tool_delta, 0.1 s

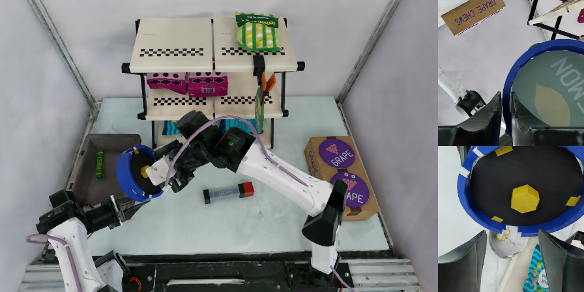R -143 635 354, -82 57 -9, -47 -57 67, 60. L -202 700 293, 74 38 56, -36 -48 80, 9. Camera 925, 1 83 56, 100 -1 0

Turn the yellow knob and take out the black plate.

R512516511494502521501 L500500500500500500491
